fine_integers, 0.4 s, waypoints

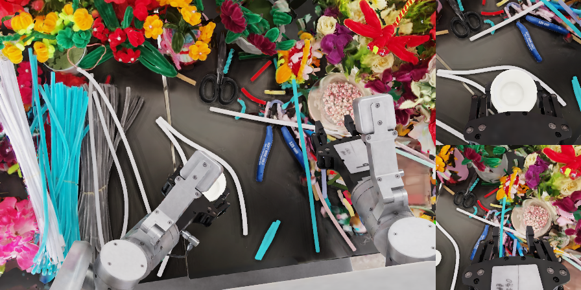R 296 -159 161, 76 9 -64, 8 -100 -4, 36. L 255 34 74, 49 -51 -71, -72 -69 0, 55. Camera 123 35 1035, 19 -3 -98, -14 -99 0
29554,-15855,16123,-27794,-771,-12997,3601,25485,3438,7435,24486,-10395,10050,5540

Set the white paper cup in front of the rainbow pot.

32637,-10263,10884,-28138,404,-11901,2437,34055,4857,7465,26332,-7263,10847,5332
